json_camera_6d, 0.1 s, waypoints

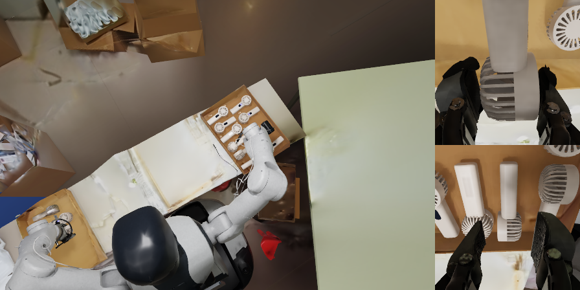R 191 -6 1381, 10 13 99, 58 79 -17, 49. L -769 445 1300, -12 29 95, -57 -80 17, 53. Camera 1490, -1 -21 -98
{"right": {"position": [0.191, -0.006, 1.381], "rotation": [0.805, -0.594, -0.002, 0.585, 0.793, -0.169], "gripper": 0.049}, "left": {"position": [-0.769, 0.445, 1.300], "rotation": [-0.810, 0.522, -0.265, -0.573, -0.802, 0.171], "gripper": 0.053}}

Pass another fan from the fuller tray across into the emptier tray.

{"right": {"position": [0.191, 0.013, 1.475], "rotation": [0.819, -0.564, 0.110, 0.574, 0.801, -0.171], "gripper": 0.041}, "left": {"position": [-0.774, 0.466, 1.389], "rotation": [-0.809, 0.527, -0.260, -0.576, -0.798, 0.175], "gripper": 0.013}}
